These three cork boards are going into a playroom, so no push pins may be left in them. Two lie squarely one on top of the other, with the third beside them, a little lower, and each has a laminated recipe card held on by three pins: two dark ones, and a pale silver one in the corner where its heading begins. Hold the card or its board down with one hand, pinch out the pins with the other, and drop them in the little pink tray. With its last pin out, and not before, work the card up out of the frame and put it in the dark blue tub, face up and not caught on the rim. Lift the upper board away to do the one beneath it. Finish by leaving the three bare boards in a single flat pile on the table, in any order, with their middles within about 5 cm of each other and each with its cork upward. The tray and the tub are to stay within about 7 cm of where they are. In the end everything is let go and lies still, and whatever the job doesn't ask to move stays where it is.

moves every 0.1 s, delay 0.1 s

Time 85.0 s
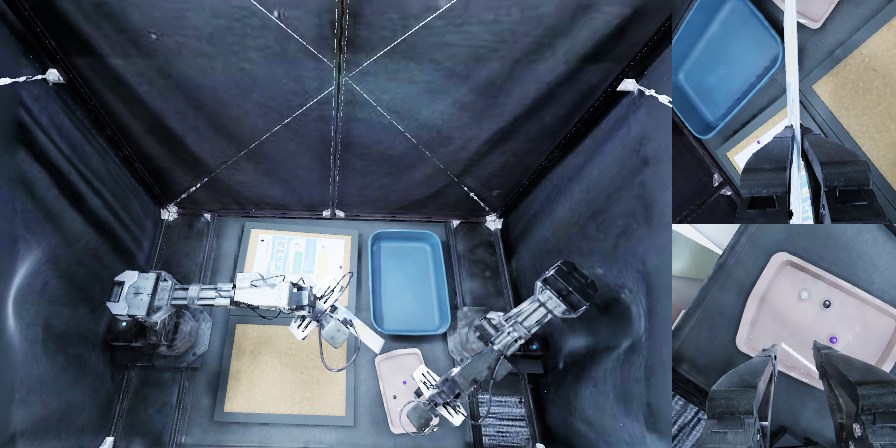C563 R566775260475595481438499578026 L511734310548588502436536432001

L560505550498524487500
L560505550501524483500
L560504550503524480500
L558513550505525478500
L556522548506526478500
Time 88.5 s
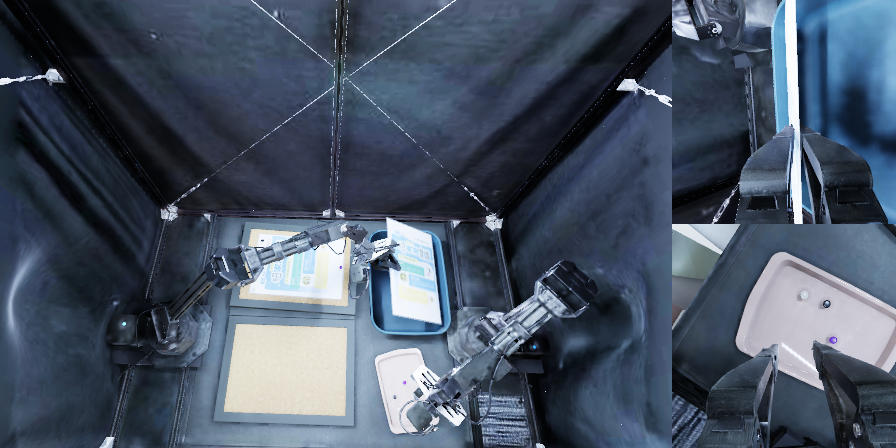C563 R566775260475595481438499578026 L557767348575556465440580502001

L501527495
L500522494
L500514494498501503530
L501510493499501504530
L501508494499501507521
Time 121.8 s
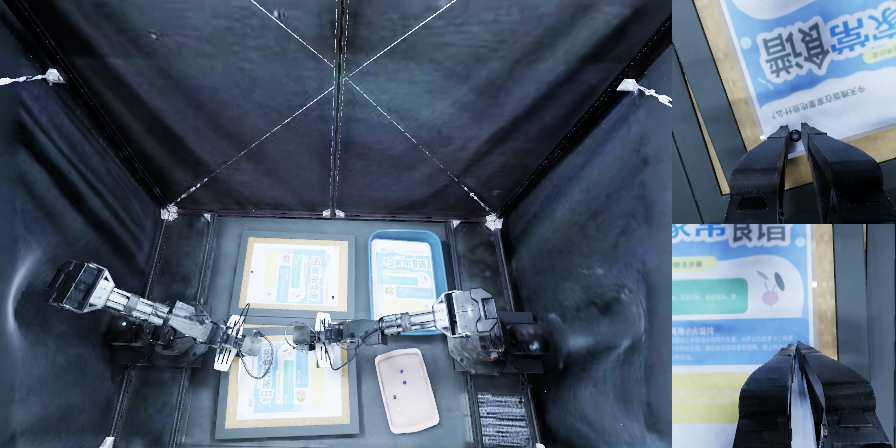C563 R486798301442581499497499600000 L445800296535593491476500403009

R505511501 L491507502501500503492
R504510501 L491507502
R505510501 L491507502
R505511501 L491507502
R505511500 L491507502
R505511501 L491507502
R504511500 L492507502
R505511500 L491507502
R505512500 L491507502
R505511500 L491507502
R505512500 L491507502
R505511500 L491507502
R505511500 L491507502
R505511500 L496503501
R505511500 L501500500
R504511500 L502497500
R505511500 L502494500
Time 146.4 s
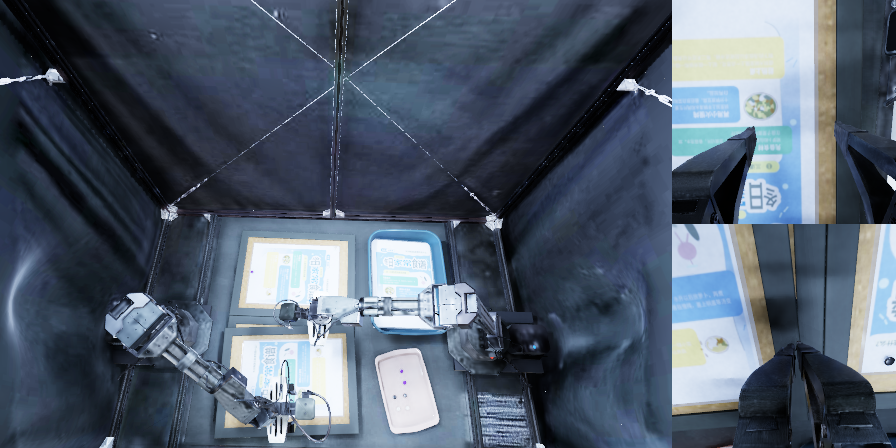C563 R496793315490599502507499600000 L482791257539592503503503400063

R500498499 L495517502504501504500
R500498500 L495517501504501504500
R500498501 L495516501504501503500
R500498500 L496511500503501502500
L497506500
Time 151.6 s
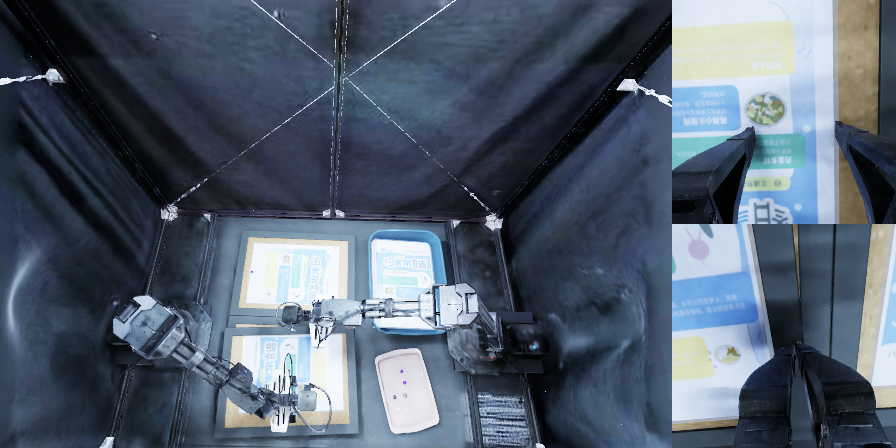C563 R496797315486599502507499600000 L482801263537593505500505400064

R506512496499500496500 L500499512
R506512496499500496500 L500498511
R506512496499500496500 L500497510
R505512496499500497500 L500496512
R505512496499500497500 L500494512
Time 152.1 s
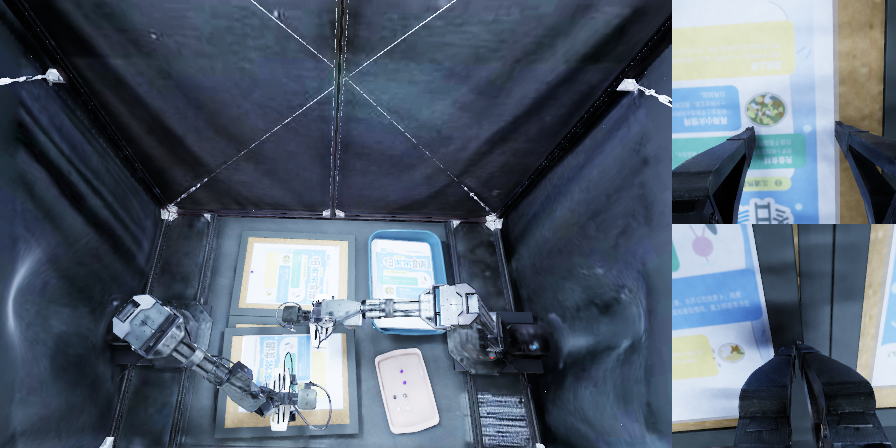C563 R496797315486599503507498600000 L482801264537593505500505400064

R506512496499500496500 L501492513
R506512496499500496500 L501491513
R506512496499500496500 L502489514
R505512495499500497500 L502488514
R505512495499499497500 L503487515
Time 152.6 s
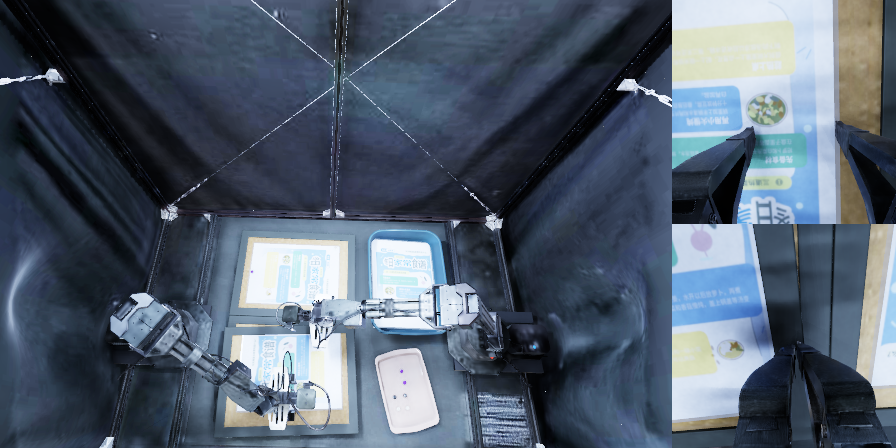C563 R496797315486599503507498600000 L481799264536593505499505400065

R506512495499499496500 L503485516
R506512495499500496500 L504484517
R505511494499500496500 L505479517
R505512494499499496500 L506477518500497499500
R505512495499499497500 L507471521500497499500
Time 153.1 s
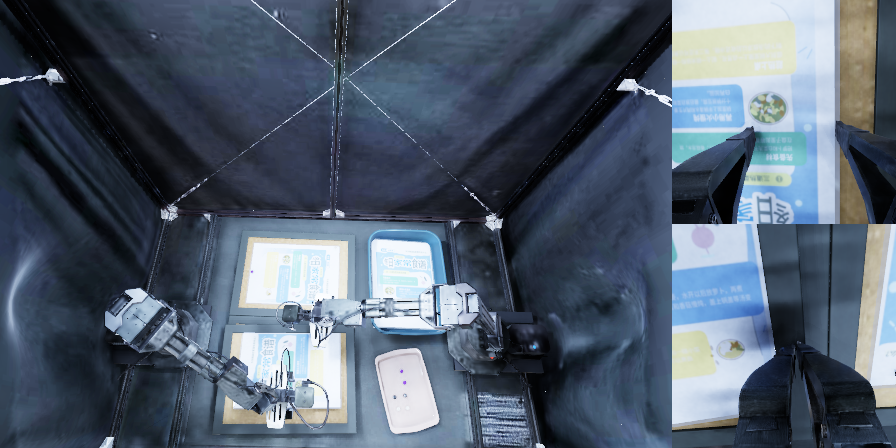C563 R496797315486599503508498600000 L480795266535593505498506400065

R505513495499499496500 L508466522500497499500
R505512496499500496500 L508463526502496499500
R505512497499499497500 L508462529505496499500
R506513497499499496500 L507461530512496499500
R505512498499500496500 L507461532519496499500
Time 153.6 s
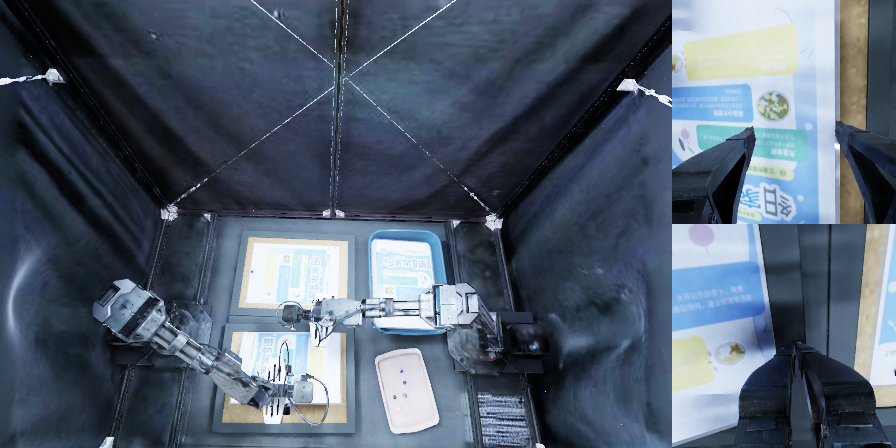C563 R496797315486599503508498600000 L480782269535593507498509400065

R505512498499500496500 L507463530527497499500
R505513497499499497500 L506464527533497499500
R505513497499499497500 L506468526537497500500
R505513499499499496500 L506469526540497500500
R504512499499499497500 L505473527541496500500
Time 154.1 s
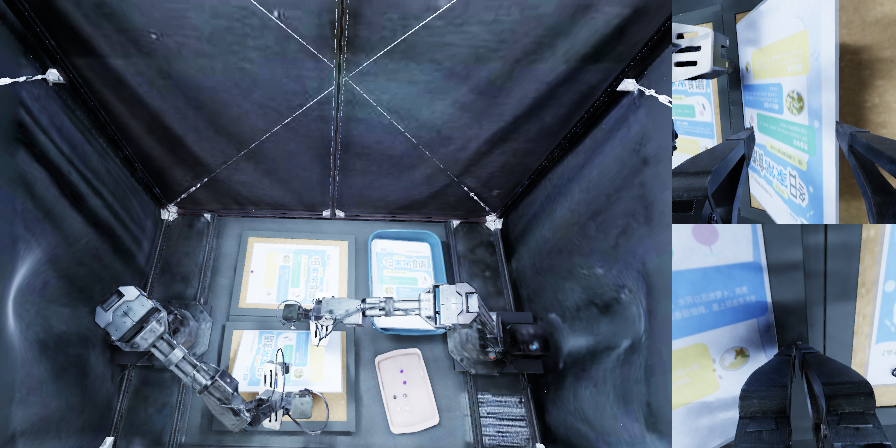C563 R497797316486599503508498600000 L480769275536582544497548412065

R504512499499499497500 L505476526541496499500
R504511499499499497500 L505480526537495499500
R504512497499499497500 L504484524533495500500
R504512496499499497500 L504491525523495500500
R504512494499499497500 L504498527514495500500
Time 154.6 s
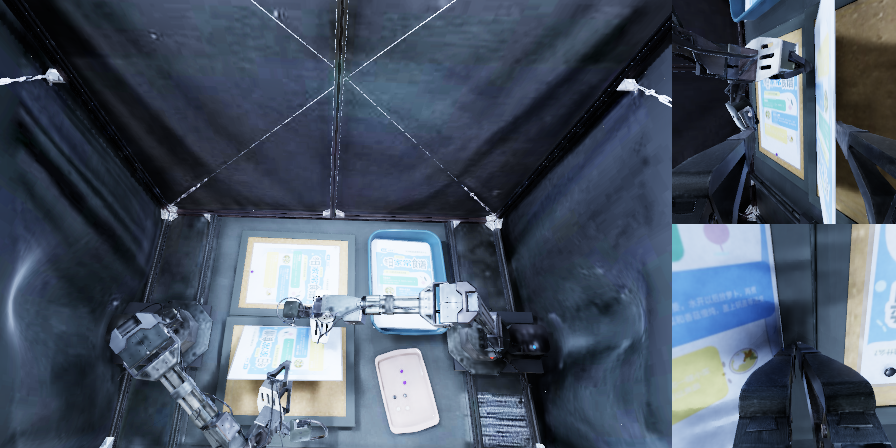C563 R497797318486599503508498600000 L480761279539548579498586448064

R501500496499499497500 L503505529505494500500
R499489499499499497500 L503506527499495499500
R506478493499498499526 L501505514496498499460
R511468487500497503526 L500502507494500498460
R527463472500493505519 L500500503492499497460
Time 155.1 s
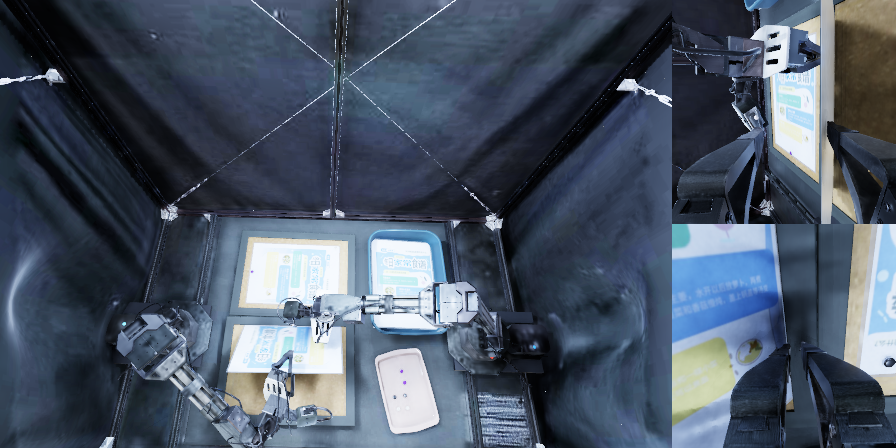C563 R499795317490599502507499600014 L482765287534544583498589454042

R543465461500491504500 L500501501490498497468
R552474453500488503500 L501501499488498497480
R557482450500487501500 L500501499488499497493
R559489445499485500500 L500500500488498497500
R560491443499483501500 L500499501487497497500
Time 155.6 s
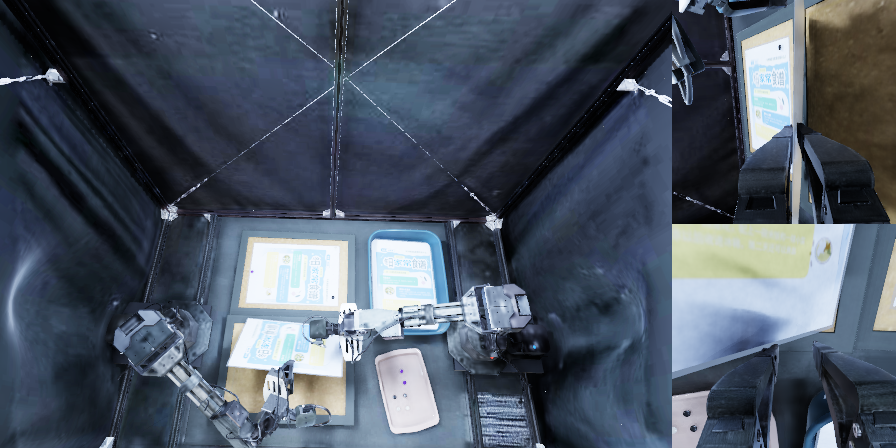C563 R518783301485599501493498600026 L481769285535555576497581442002

R559490449499483503500 L501500498486498497500
R559490453498483504500 L501501495486498497500
R559491452498481505500 L500496496490498497500
R559492452497479506500 L500494498494498498500
R557492452496477507500 L500488497496498498499
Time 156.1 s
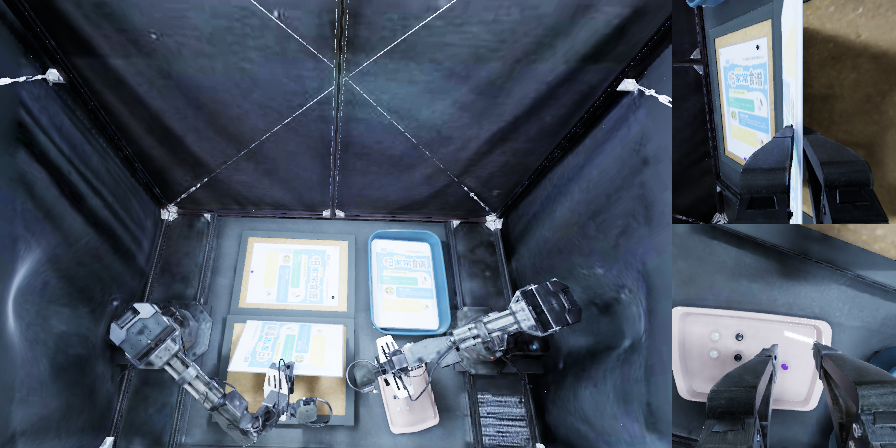C563 R544778278480598494465499594026 L482771284534565568499573431001

R556493454496477506500 L501484496497498498499
R545496464497480505500 L502475492497499497499
R535498472497484503500 L502468490497499497499
R518501486499492501500 L502473492497500497500
R507502494500497500500 L501481494497500497500
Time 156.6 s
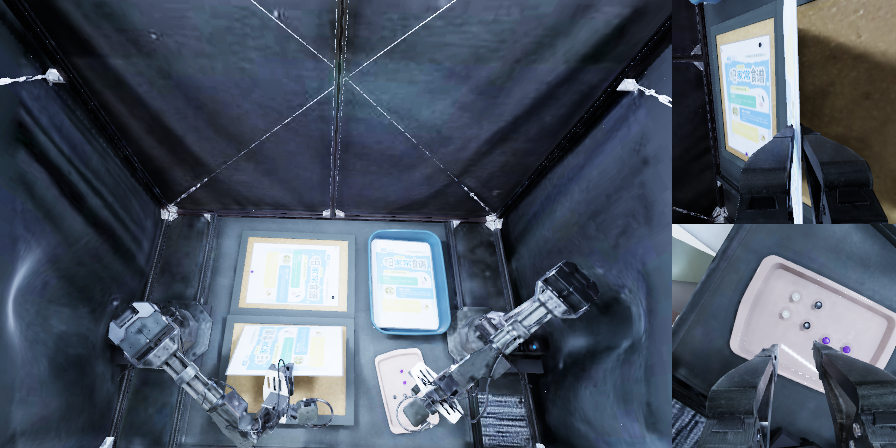C563 R565774261474595481439499579026 L481767282533566567499572430001

R501504498 L502487496498500497500
R500504499 L501489497498500497500
R500504499 L501489497498500497500
R500503499 L501490497498501497500
R500504500 L501490498498500498500
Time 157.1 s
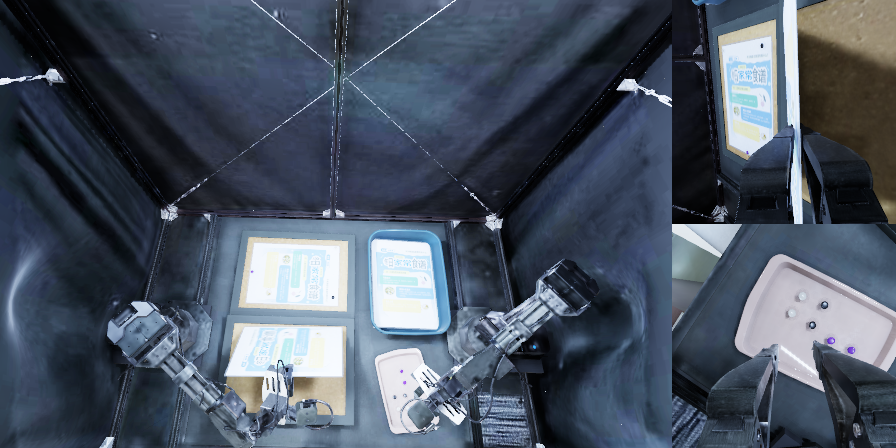C563 R566774260474595481438499578026 L481765282533567567500571429001

R500503500 L501494499
L501497500
hold
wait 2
L503487502494503502500
L505475504489506505500
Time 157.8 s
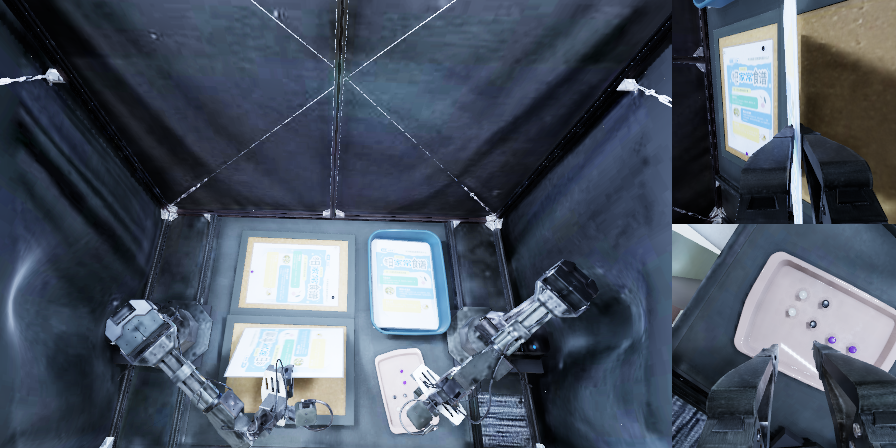C563 R566775260475595481438499578026 L481762281534568565500570428001

L512456510481512506500
L517445516476516507500
L528445525475520506500
L536452532477523505500
L545471541482522503500
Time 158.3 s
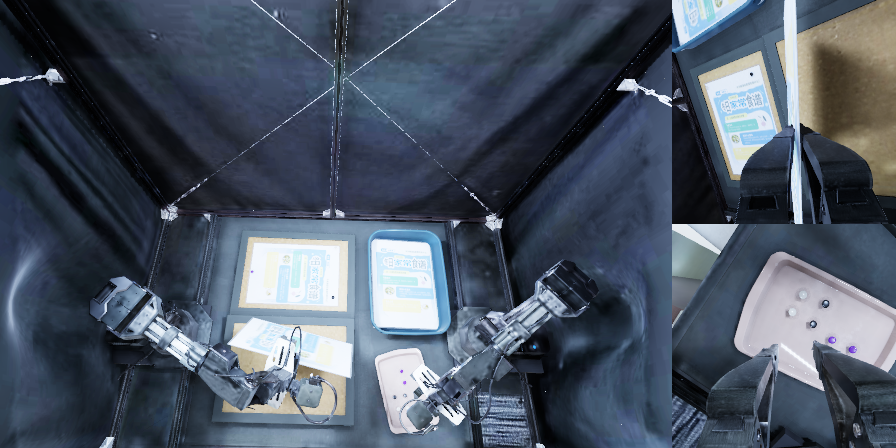C563 R566775260475595481438499578026 L488742287538586534471546416001

L550484546486521502500
L554494546490521499500
L557503546492522498500
L558507546493523495500
L558506548494524492500
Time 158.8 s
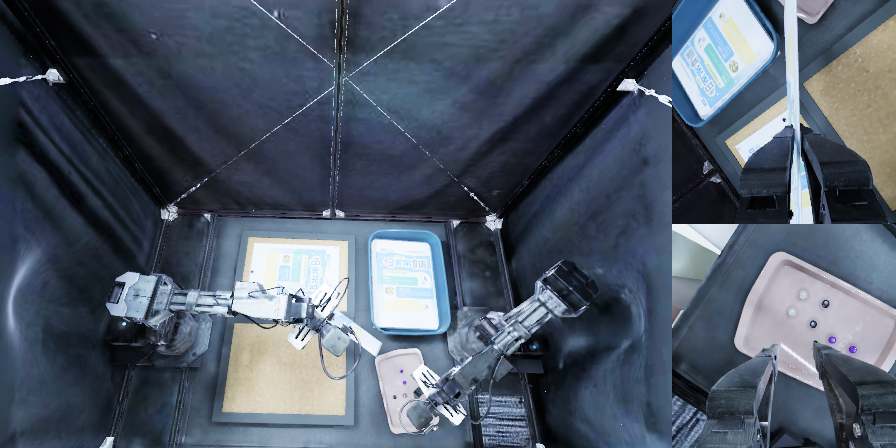C563 R566775260475595481438499578026 L509734307545589506441535428001

L558506548497524488500
L557506549498524485500
L557505549501524482500
L557505550503524480500
L556515548505524479500
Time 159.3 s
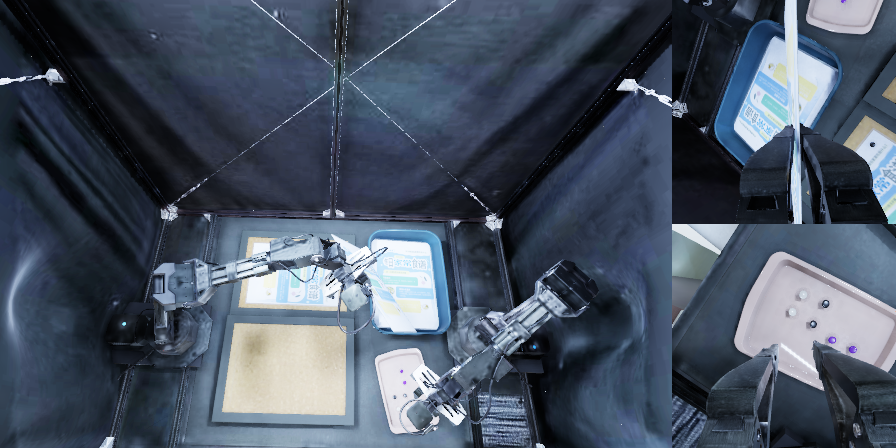C563 R566775260475595481438499578026 L533734328560579487425551458001

L553523546506526478500
L545540538505525479500
L537552532504523481500
L525549522502516486500
L517543513500511490500
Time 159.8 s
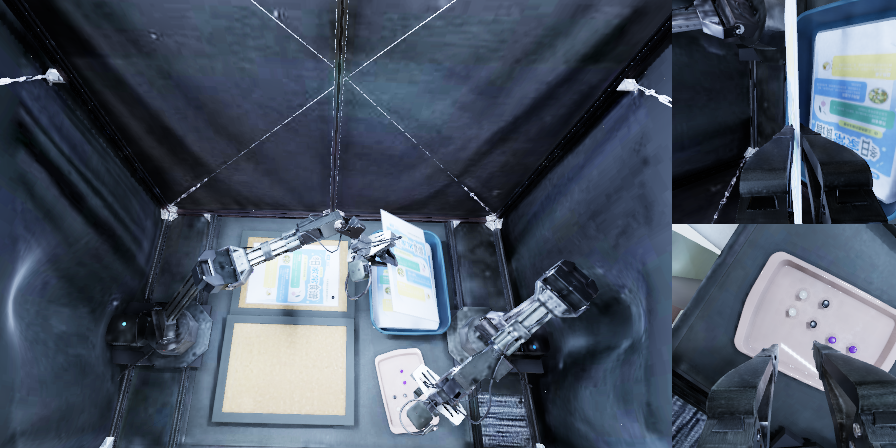C563 R566775260475595481438499578026 L552748346572562470434575498001

L510523506498505494500
L505512502497501498500
L502506501496499500500
L502502501497499500500
L502502501497499499500
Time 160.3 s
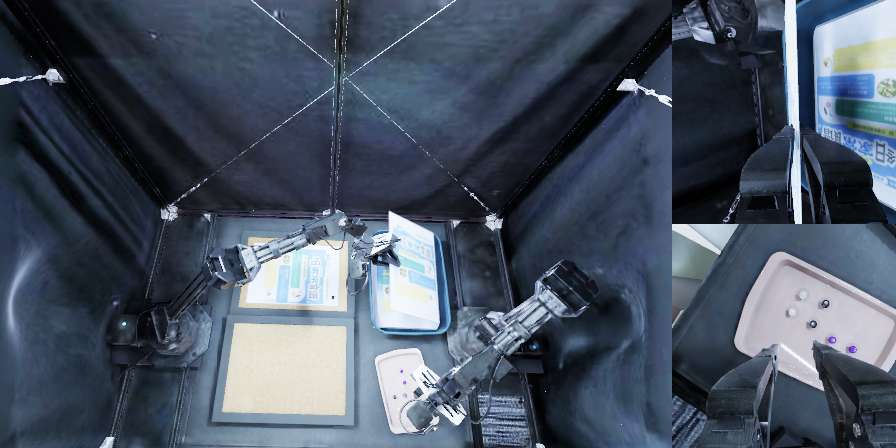C563 R566775260475595481438499578026 L555756348573559465439579504001

L501502502497499500500
L501503501
L500504502
hold
hold
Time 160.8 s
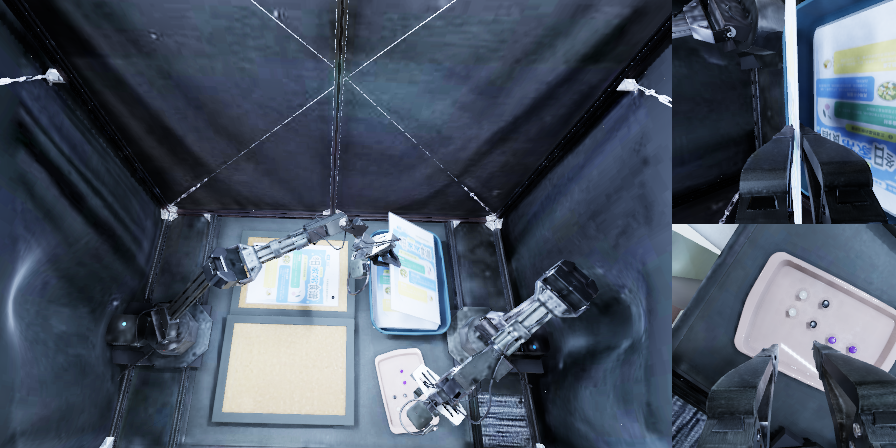C563 R566775260475595481438499578026 L555757348573558464439579502001

hold
hold
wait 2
L501514495502498500500
L502529491503496499500
L502536490503497499500
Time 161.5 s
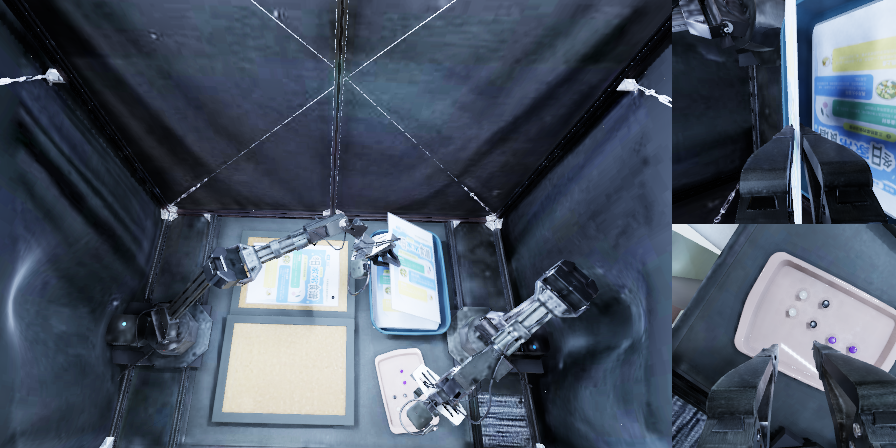C563 R566775260475595481438499578026 L555761349574558466438579501001

L503528488
L502520491
L502519494
L501519493
L501519493
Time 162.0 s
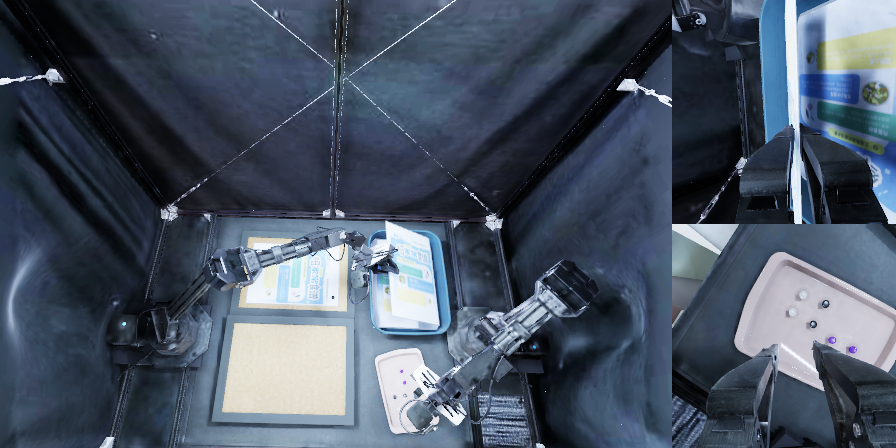C563 R566775260475595481438499578026 L557773348576557469440580501001

L501512494500501502530
L501507493500501503530
L502507493500501507521
L502506492501502509505
L498512492501502513500
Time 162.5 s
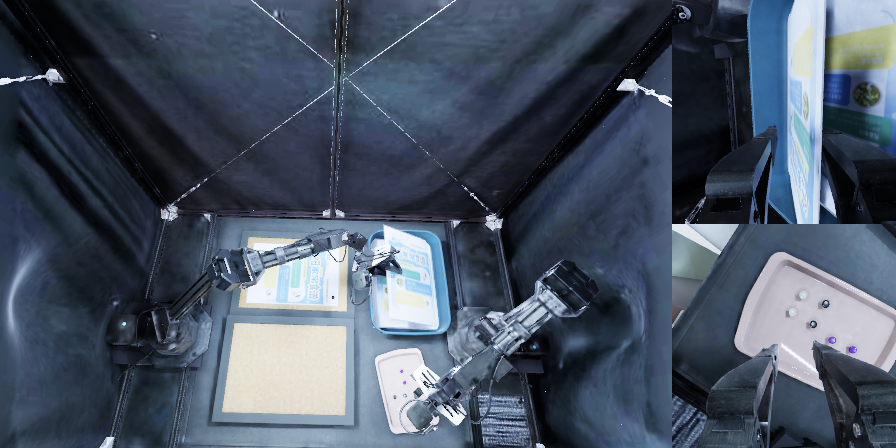C563 R566775260475595481438499578026 L557777348573561469436577499029

L494517493502502516500
L487519495502502517500
L482519495502503517500
L479513496502502514500
L477508496501502511500
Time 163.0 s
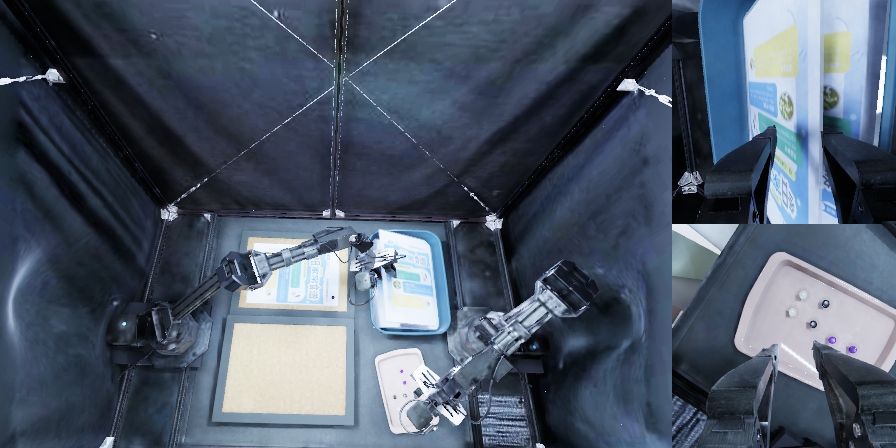C563 R566775260475595481438499578026 L552783348557576469420560500029

L478498496501502506500
L478488497
L478475497
L478468500
L476460502
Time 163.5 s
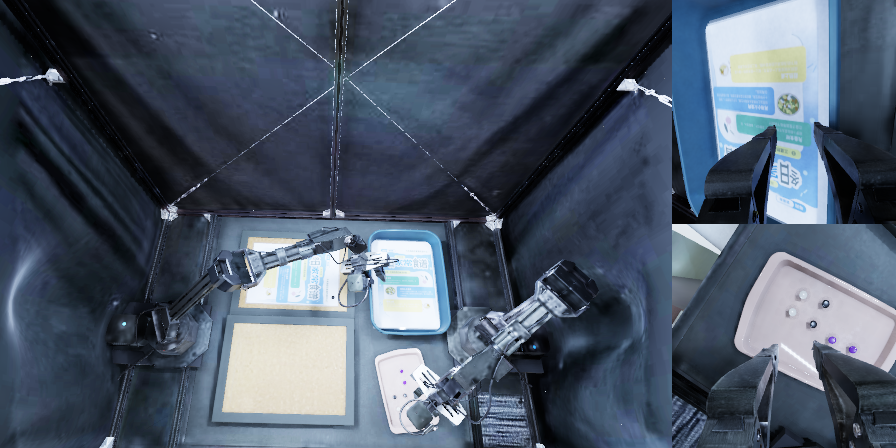C563 R566775260475595481438499578026 L543784346549581468415552501029

L476454502
L482466501
L490479499
L495491499
L496493499
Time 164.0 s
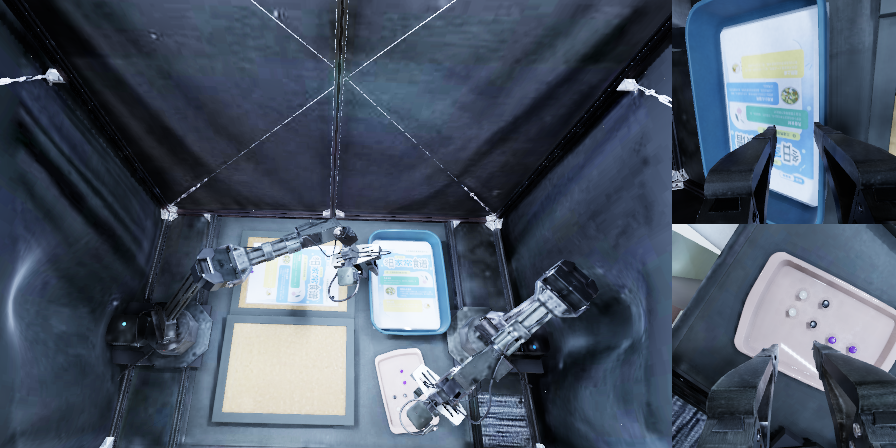C563 R566775260475595481438499578026 L537773347550580468415553501029

L497494499
L497493499
L498495499
L499497500
hold
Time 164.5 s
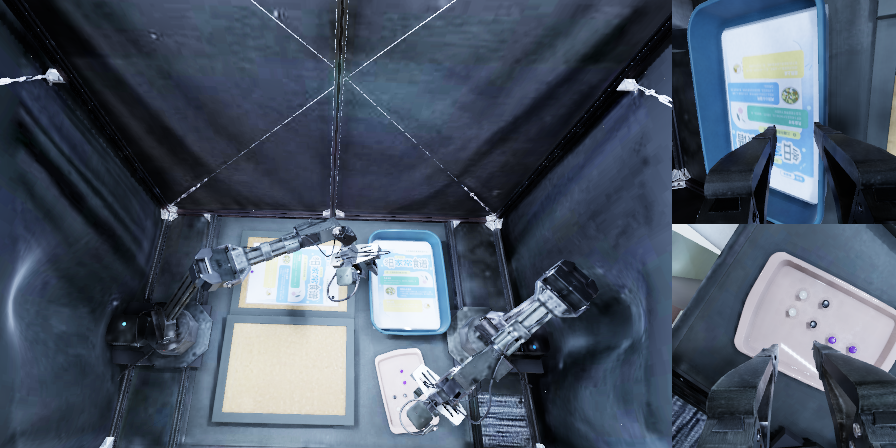C563 R566775260475595481438499578026 L536772346551580468416554501029

hold
hold
R495500513500504500518 L486501498501500502514
R490501527500508499518 L472503498501500505514
R482502551501516498511 L451504496502501507509
R477505569502522497500 L435507496503501510500
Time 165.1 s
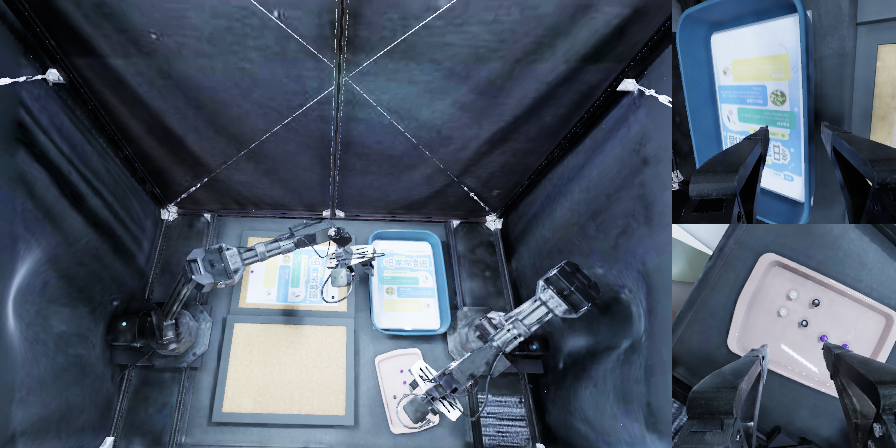C563 R563775265474595482442499581042 L530772345547583469414550503042

R476507580501526496500 L424509497503500511500
R476507582501527495500 L421510495504500510500
R477508581500526494500 L419512494504501510500
R476506579499524494500 L419514494504501509500
R473503579498522495500 L419514495504500508500
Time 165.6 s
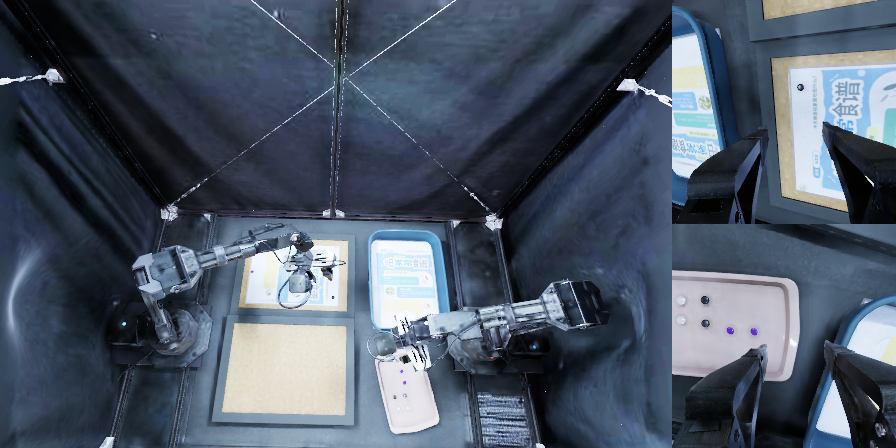C563 R552777299475597493476500597043 L497774343535590474408538507043

R473504579498520496500 L419515495504499508500
R473504579497517497500 L419516494504498507500
R472503578497515499500 L419517493504498507500
R472502579497512501500 L419517494505497505500
R472502579498510502500 L420519494506495505500
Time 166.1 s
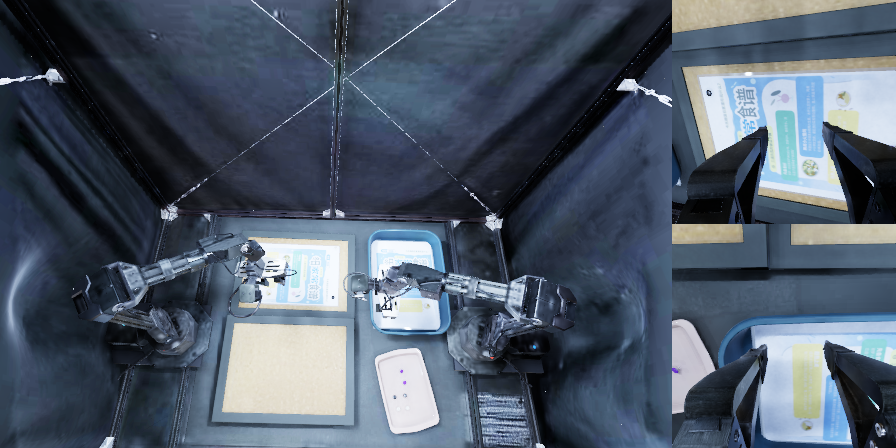C563 R539779333479598496502504600043 L461776340529594482405530508043

R472501579499508504500 L429527494503495507500
R472501579500506505500 L438535495500496510500
R473500579501503506500 L454543495495498514500
R473499580502502507500 L467546496491500517500
R475504575502501507500 L478545495488502518500
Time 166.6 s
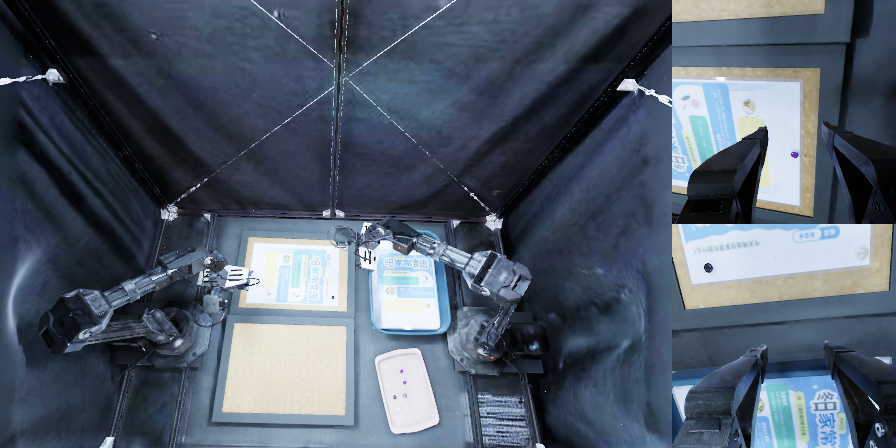C563 R527781367473596497510506599043 L435786339521597488402521504043

R477510570502499507500 L482543496487503517500
R482519554500498505500 L488530496490502512500
R487527540498497502500 L493518498494501507500
R492528526497497501500 L496510499497501504500
R495526518497497500500 L497508500497501503500
